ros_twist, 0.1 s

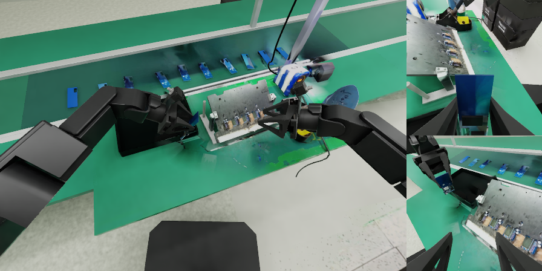R 533 -160 194, 32 85 -41, 88 -43 -21, 55. L 529 61 161, 2 -86 -51, -100 -5 4, 38. Base. Camera 218 29 630, 49 -2 -87, 1 -100 3

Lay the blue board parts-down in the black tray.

right_twist: {linear: {x: 0.049, y: -0.179, z: 0.028}, angular: {x: -0.66, y: 0.54, z: -0.71}}
right_gripper: {position: 0.056}
left_twist: {linear: {x: 0.071, y: 0.114, z: -0.056}, angular: {x: 0.97, y: -0.01, z: -0.01}}
left_gripper: {position: 0.000}
cmd_vel: {linear: {x: 0.000, y: 0.000}, angular: {z: 0.00}}
